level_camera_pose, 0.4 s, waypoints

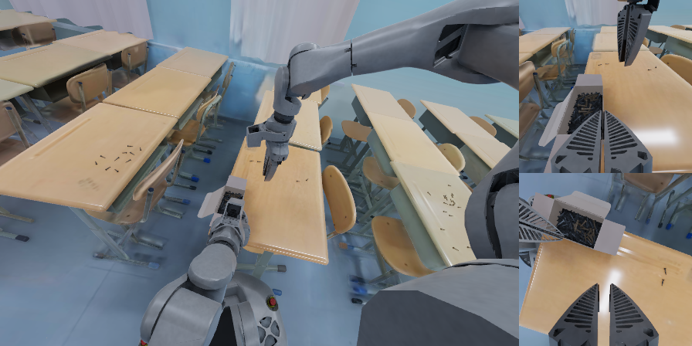R 112 507 474, 1 100 -1, -17 1 98, 21. L 23 558 344, 14 60 79, 98 0 -18, 2. Base. Head -18 48. Camera 613, 12 72 68, 99 -17 0
R528627369501600499483501598021 L506639336514560579598500482002 B500500500 E500500

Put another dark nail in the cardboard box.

R561637387500600500483500599022 L506639336514560579598500482000
